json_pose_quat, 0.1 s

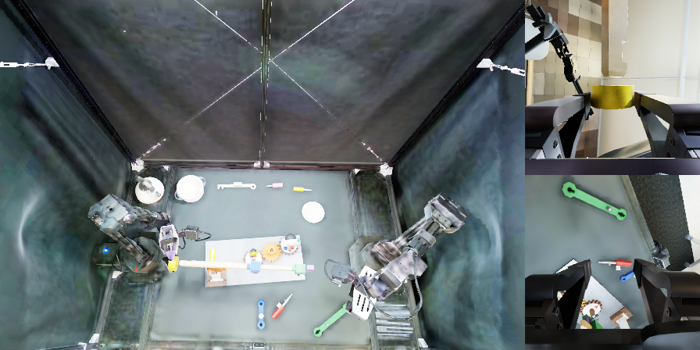R -173 -273 276, -20 24 -95, -84 46 29, 44. L -63 294 245, -80 -40 46, 52 -6 85, 44. Camera -232 12 1256, 45 -1 -90, 1 -100 2
{"right": {"position": [-0.173, -0.273, 0.276], "rotation": [0.026, 0.499, -0.853, -0.153], "gripper": 0.044}, "left": {"position": [-0.063, 0.294, 0.245], "rotation": [0.655, 0.477, -0.208, -0.548], "gripper": 0.044}}

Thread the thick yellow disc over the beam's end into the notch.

{"right": {"position": [-0.172, -0.273, 0.276]}, "left": {"position": [-0.062, 0.292, 0.244], "rotation": [0.654, 0.480, -0.209, -0.546], "gripper": 0.000}}
